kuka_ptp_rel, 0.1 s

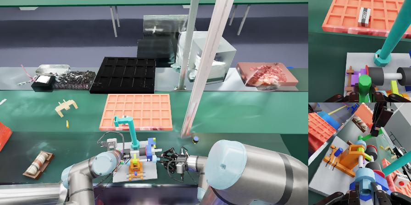R joints 77 -80 160 -178 -25 50, 333 0 91, 27 87 -42, 73 11 68, 23. L joints 23 -137 152 -114 -61 -254, 320 218 136, 50 5 -87, 15 -99 2, 20. Camera -59 10 974, 68 4 -73, 5 -100 0

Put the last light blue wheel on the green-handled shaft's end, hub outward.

R: PTP_REL {A1 0.16, A2 0.70, A3 -0.02, A4 -1.02, A5 -0.03, A6 0.37}
R: GRIP(0.0)
L: GRIP(0.0)
